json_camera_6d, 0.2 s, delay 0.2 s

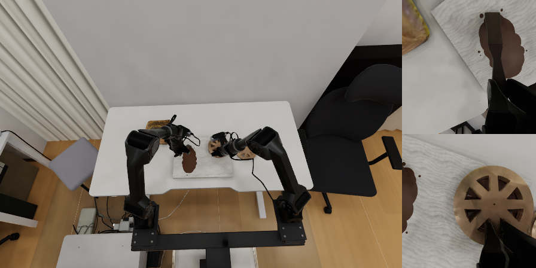R 116 95 1220, -11 13 98, 94 -31 15, 16. L -118 98 1152, 2 52 85, 86 43 -28, 19. Camera 1166, -3 -51 -86
{"right": {"position": [0.116, 0.095, 1.220], "rotation": [-0.323, -0.942, 0.092, 0.940, -0.308, 0.149], "gripper": 0.016}, "left": {"position": [-0.118, 0.098, 1.152], "rotation": [0.518, -0.734, 0.439, 0.855, 0.434, -0.283], "gripper": 0.019}}

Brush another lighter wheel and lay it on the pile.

{"right": {"position": [0.131, 0.090, 1.206], "rotation": [-0.273, -0.959, 0.080, 0.956, -0.262, 0.131], "gripper": 0.029}, "left": {"position": [-0.118, 0.098, 1.152], "rotation": [0.517, -0.734, 0.440, 0.856, 0.433, -0.284], "gripper": 0.000}}
